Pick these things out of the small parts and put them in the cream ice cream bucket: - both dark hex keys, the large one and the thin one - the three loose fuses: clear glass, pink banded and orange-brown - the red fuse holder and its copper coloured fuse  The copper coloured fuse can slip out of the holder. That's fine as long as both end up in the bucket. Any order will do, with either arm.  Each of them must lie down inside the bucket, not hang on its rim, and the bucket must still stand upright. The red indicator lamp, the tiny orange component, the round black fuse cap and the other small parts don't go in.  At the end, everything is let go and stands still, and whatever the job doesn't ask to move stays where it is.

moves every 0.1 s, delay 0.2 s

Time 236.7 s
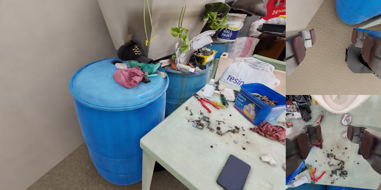C534 R654600340506600503430506429075e637479257 L372575306502596529600498499102e314526253 E500534

R400571525498497505500e475519557
R415558510497498506500e480519545
R448535501498499504500e489512526
R479515499e495505510
R496503499
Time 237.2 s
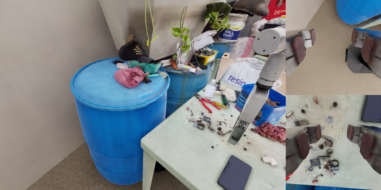C534 R608632358500600501432501427075e626486285 L372575306502596529600498499102e314526253 E500534

hold
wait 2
R499503501500500500483
R498506501500500500483
R497507500
R498505500
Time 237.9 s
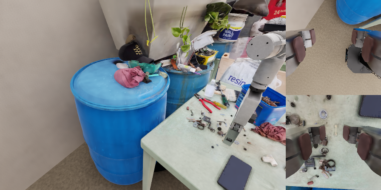C534 R605635358500600501432500427056e625487288 L372575306502596529600498499102e314526253 E500534

R499505500500501500484
R499505500500501500485
R498505500
R498504501
R498504500
